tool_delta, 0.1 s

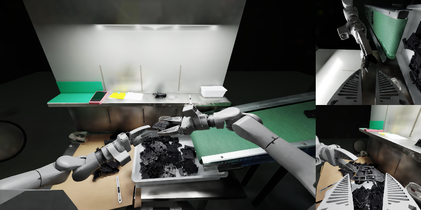R 32 459 546, -85 42 33, 33 -8 94, 96. L -52 468 523, 80 -10 59, 9 99 4, 39. Base. Camera 759, 0 51 86, 100 0 0

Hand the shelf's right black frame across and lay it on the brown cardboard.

R500500500500500500494 L501499514500500500502 B500500500
